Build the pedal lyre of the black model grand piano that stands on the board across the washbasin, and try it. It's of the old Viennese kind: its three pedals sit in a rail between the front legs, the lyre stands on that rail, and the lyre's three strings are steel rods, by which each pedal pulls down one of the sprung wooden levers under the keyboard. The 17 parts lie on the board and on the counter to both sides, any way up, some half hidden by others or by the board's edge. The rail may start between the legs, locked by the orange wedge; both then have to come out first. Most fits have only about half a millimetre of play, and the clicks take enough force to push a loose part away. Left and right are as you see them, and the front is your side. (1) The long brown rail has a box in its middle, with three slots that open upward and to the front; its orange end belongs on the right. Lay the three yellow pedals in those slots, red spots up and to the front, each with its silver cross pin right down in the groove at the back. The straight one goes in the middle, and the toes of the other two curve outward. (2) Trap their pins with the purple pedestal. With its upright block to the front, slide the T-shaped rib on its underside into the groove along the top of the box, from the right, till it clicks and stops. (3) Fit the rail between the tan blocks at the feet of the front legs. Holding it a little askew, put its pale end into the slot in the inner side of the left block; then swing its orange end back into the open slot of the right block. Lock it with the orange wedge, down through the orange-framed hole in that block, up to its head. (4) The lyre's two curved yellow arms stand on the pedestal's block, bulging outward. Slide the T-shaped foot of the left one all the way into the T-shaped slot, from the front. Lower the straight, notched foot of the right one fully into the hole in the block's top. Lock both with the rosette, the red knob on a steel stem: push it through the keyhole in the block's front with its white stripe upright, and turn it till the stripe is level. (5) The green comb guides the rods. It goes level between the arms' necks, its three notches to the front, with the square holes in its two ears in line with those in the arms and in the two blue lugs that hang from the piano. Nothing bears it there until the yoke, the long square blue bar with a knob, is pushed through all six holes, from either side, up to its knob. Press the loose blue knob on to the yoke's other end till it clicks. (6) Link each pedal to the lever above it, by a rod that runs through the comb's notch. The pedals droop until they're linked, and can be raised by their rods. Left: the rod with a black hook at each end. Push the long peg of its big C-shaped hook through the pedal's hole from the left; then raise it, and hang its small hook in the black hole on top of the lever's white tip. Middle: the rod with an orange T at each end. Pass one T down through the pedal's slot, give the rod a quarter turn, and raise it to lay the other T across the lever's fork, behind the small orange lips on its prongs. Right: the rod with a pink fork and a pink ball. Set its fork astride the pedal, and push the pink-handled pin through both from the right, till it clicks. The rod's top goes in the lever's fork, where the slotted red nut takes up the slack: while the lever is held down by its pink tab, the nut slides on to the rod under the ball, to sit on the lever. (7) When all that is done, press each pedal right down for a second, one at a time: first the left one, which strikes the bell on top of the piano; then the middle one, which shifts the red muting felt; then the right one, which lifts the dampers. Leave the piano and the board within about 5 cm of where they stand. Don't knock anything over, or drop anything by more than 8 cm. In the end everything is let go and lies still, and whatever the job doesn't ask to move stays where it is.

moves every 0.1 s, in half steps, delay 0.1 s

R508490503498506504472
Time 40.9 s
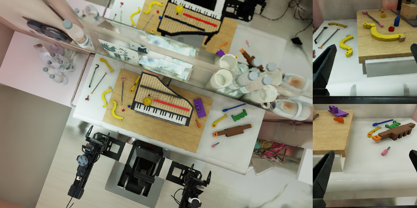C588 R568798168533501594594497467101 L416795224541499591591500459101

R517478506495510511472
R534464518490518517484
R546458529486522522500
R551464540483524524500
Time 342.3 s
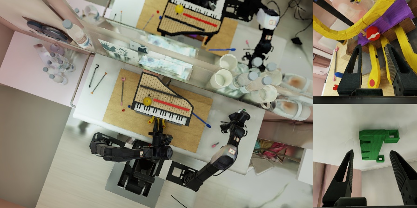C588 R634821242545587522453502588048 L502789238509520598569569479030

R508516503
R508516503
R508514501
R508516499
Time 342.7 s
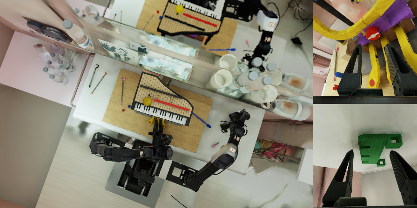C588 R635823243545586522453501588048 L502789238509520598569569479030

R510514501
R508510501498500500471
R504506500498500500471
R502506498498500502483
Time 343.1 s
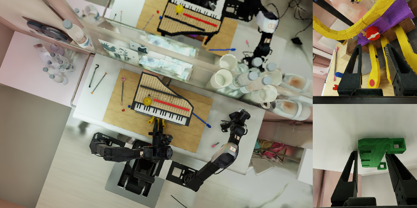C588 R636824244545586522453502588034 L502789238509520598569569479030

R502506496498500502490
R502506496498500500490
R502506496498500500490
R502504498
R502504498
R502502498
R502504498
R502504498
R502504498
R502504498
R502504498
R502504498
R502504498
R502502498
R502502498
R502502498
R502504498
R502504498
R502502498
R502502498
R502502498
R502504498
R502504498
R502504498
R502502498
R502502498
R502504498
R502504498
R502490500 L498500502497500494493
R500476500 L496502504493500491493
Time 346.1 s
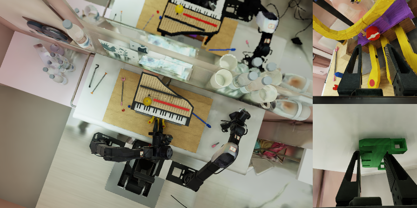C588 R636824244545586522453502588030 L502789238509520598569569479029

R486456504504502502490 L493496505490502481500
R471440509508504503490 L490490503487504471500
R449446512511508507490 L486482502486504469500
R433450516515510506490 L486484504489504475500
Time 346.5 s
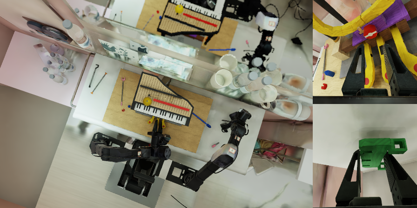C588 R633818243543588521457500590030 L501789237515526595578557472024

R427460513513508507490 L488488503489504477500
R424460507513508509490 L488490503489502477500
R424460505513510509490 L488488503489502477500
R424460503513510509490 L490488501489504479500
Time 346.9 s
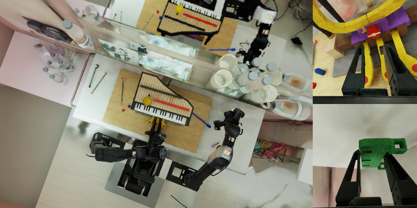C588 R620812246540588526465489593030 L500787237523530593584541466024

R448468502509504505490 L492490503494502487500
R449470496507504505490 L492490503494500485500
R439470493511512509490 L492490501492502481500
R425464493511510511490 L488486501489504479500
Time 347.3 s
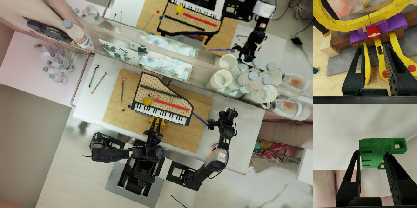C588 R609808246537588528473482594030 L499786236528532590588530462024

R447470496509504507490 L490488503494502485500
R451470492509506507490 L490488503494502485500
R440472485509512511490 L492490499490502481500
R424466485511510511490 L488486499489502479500
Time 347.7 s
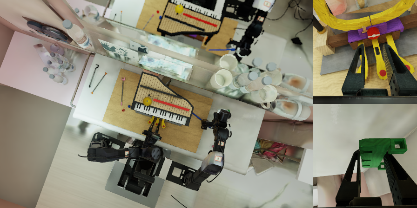C588 R598804244534589530482475595030 L499784235535534588589517458024

R446470490509504505490 L492486501494502487500
R450472484509506507490 L492490501494502485500
R443472476509514511490 L492490497492504481500
R428468472510512513490 L488488497489506479500
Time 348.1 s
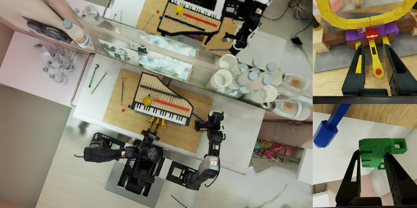C588 R586800241530590533493468594030 L498782234542534584589502455024

R450472482507504507490 L492488499492504485500
R453474477507506507490 L493494495492504487500
R444476470510514513490 L499498488490508483500
R431472464510512515490 L498498484490510481500
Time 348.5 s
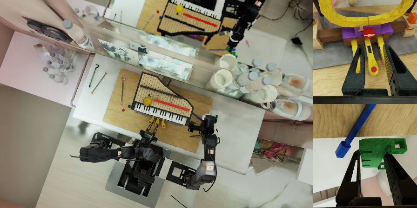C588 R575797237526590534504463593030 L497781233549535580587489451024

R453474473507504509490 L497496490494506487500
R456474469507506507490 L497498488494508487500
R449476460508514513490 L498500482490510483500
R436474453508512515490 L493498479488512481500
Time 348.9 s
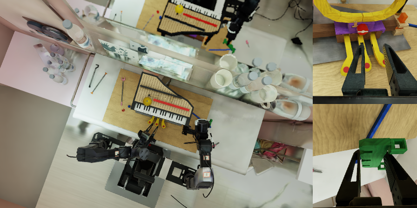C588 R566794231522591536515460591030 L497781230557534575582478448024

R460476468505506509490 L496498486493508489500
R462478464505506509490 L495496489495506489500
R454480453506516513490 L496498482490510483500
R443478442506514515490 L493496479488514481500
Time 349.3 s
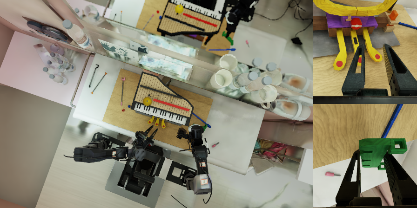C588 R558791225518591537525459588030 L497781227563533570577468445024

R463480460505506509490 L494496487495508489500
R458480469507506511490 L492496483492508487500
R444482468508512517490 L493496475488514479500
R444484470506506513490 L491494479490512481500
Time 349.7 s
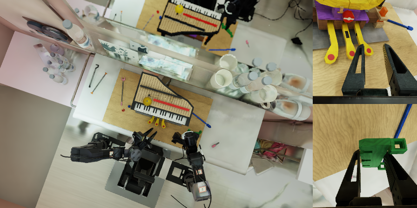C588 R548788217512591539539459583030 L496781222574529561567454441024

R443486491505500509490 L489494479490512485500
R433488512507500509490 L489494475490514485500
R426490521507498509490 L487492477490514481500
R422498519505496509490 L490494481492510485500
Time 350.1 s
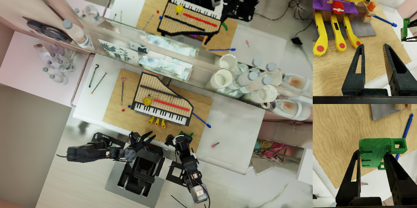C588 R537786217507590542543459581030 L495780218581526553558445440024

R421502515503498510490 L490496487495506491500
R419500513503498510490 L492494487495508493500
R449502508501496506490 L493494493497504494500
R452504504501496506490 L496496498
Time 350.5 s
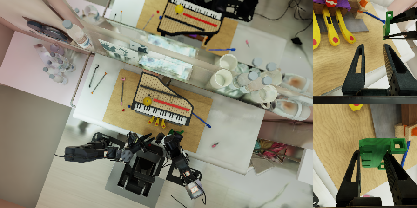C588 R522786219500589545545460580030 L494780215585523548551439439024

R450500502503500506490
R446498500503498506490
R454500499501498506490
R464502500500498504490
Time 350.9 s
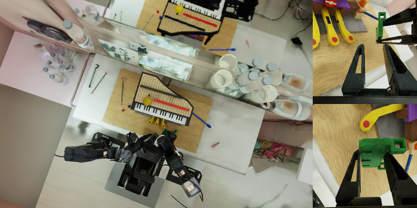C588 R514785220496588546547461579030 L494780215585522548550439439024

R476502499
R480502498500500502490
R482500498
R482500498500498504490
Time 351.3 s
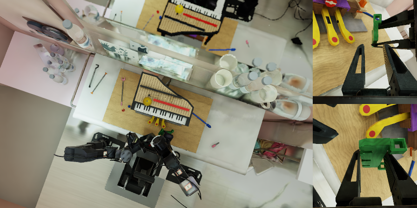C588 R510786220494588547547461579030 L494780215585522548550439439024

R484500498
R484498500
R482498498502500504490
R486500498
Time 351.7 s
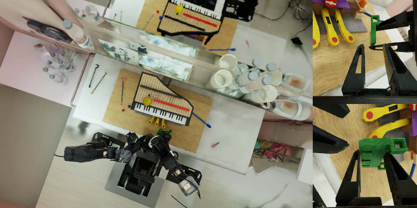C588 R507786220493588547548462579030 L494780215585522548550439439024

R490498499
R496498500
hold
hold
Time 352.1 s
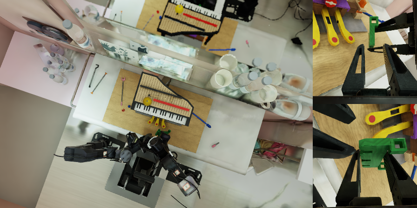C588 R506786219492588547548462579030 L494779215585522548550439439024

L509500507
L518502514
L524506519
L526510519
L522510516
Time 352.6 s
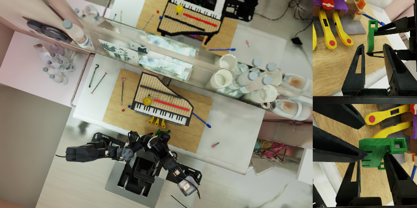C588 R506786219492588547548462579030 L496780217585521547549437439024

L518506514
L516506512
L516504512
L515506510
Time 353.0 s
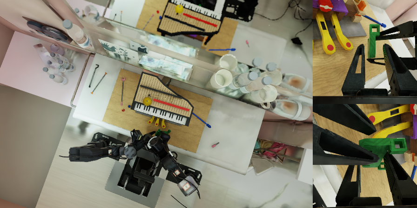C588 R506786219492588547548462579030 L500781219585522547549438440024

L513506511
L513506509
L509504507502500500476
L505502505502500500476
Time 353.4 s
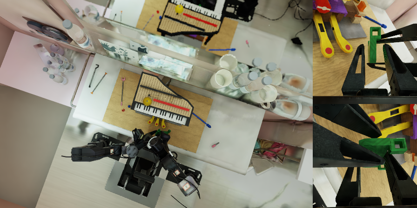C588 R506785219492588547548462579030 L502781220585521548550438440010

L504502504502502500491
L504500502502502500494
L504500502500502502494
L504500502500500502494
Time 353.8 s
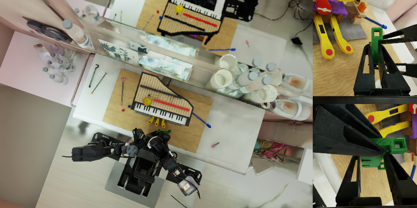C588 R506785219492588548548461579030 L502781221585521548549438439007

L504500502
hold
hold
hold
R500500500500500500514
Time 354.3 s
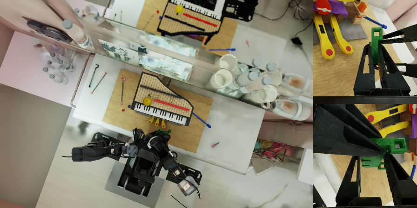C588 R506785219492588548548461579030 L502781221585521548550438439007

R500500500500500500513
R500500500500500500509
hold
R505486491
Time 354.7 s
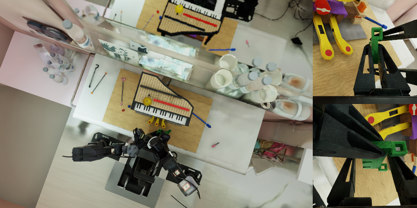C588 R506785220492587548548461579042 L502781221585521548550438439007

R508472481
R509460477
R509458477
R507474487
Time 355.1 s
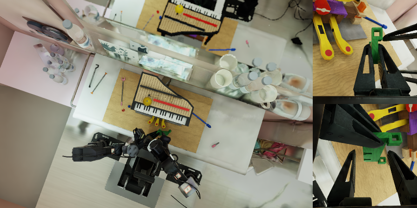C588 R506779216491587548548462579042 L502781221585521548550438439007

R504492496
R504502500
R506504497
R506502497
